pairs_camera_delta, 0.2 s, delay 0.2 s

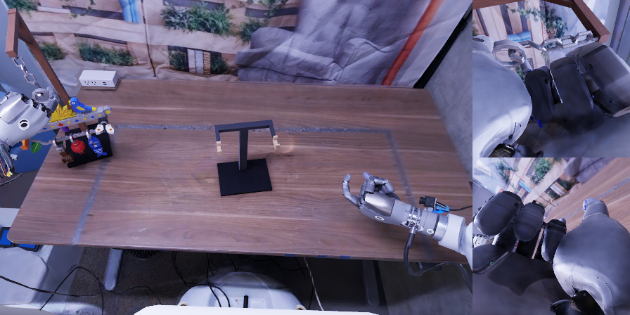R 327 50 819, -15 -79 59, 99 -9 13, 39, tips -52 -140 241, -48 -186 240, -19 -135 143, 4 -133 146, 21 -137 140. L -506 -158 786, -36 -76 53, 78 -57 -28, 43, tips -84 140 217, -85 197 218, -35 141 113, -14 141 110, 7 145 107. Camera 881, 0 -58 -81

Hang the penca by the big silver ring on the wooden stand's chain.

R: position x=+0 y=+0 z=+0 grip=+2 thumb thumb_x=+0 thumb_y=+0 thumb_z=+0 index index_x=+0 index_y=+1 index_z=+0 middle middle_x=+0 middle_y=+0 middle_z=+0 ring ring_x=+0 ring_y=+0 ring_z=+0 | L: position x=+0 y=+2 z=+4 rotation rx=+0.2 ry=+0.0 rz=+0.0 grip=-43 thumb thumb_x=+0 thumb_y=+0 thumb_z=+0 index index_x=+0 index_y=+0 index_z=+0 ring ring_x=+0 ring_y=+0 ring_z=+0 little little_x=+0 little_y=+0 little_z=+0
